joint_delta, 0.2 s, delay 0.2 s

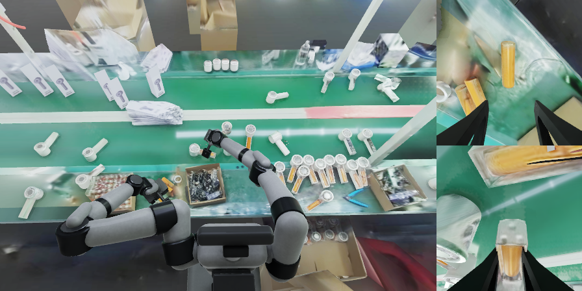R joints -56 -10 -64 -41 -61 -6 -67, 589 34 66, 35 -24 -90, 53 85 -2, 23. L joints -26 110 -48 -138 -30 -17 -49, 261 316 106, -1 0 -100, -69 73 1, 47. Camera -100 47 1196, 51 -1 -86, -1 -100 1

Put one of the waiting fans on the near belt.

R527466530553452488529477 L500500500500500500500501
